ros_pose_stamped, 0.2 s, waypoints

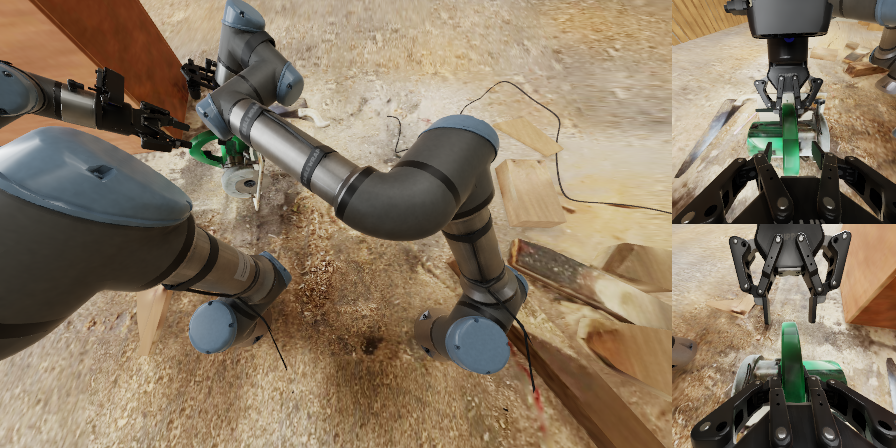R 513 388 273, -24 54 -81, 92 38 -2, 31. L 482 457 308, 28 -65 -71, -92 -39 0, 65. Camera 68 5 765, 35 4 -93, 6 -100 -2
right_pose: {position: {x: 0.5131, y: 0.3880, z: 0.2729}, orientation: {x: -0.530, y: -0.789, z: -0.165, w: 0.263}}
right_gripper: {position: 0.0306}
left_pose: {position: {x: 0.4825, y: 0.4568, z: 0.3083}, orientation: {x: 0.769, y: -0.512, z: 0.319, w: 0.210}}
left_gripper: {position: 0.0649}

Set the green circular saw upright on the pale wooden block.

right_pose: {position: {x: 0.5129, y: 0.3908, z: 0.2866}, orientation: {x: -0.524, y: -0.789, z: -0.176, w: 0.269}}
right_gripper: {position: 0.0003}
left_pose: {position: {x: 0.4770, y: 0.4702, z: 0.3220}, orientation: {x: 0.769, y: -0.513, z: 0.319, w: 0.211}}
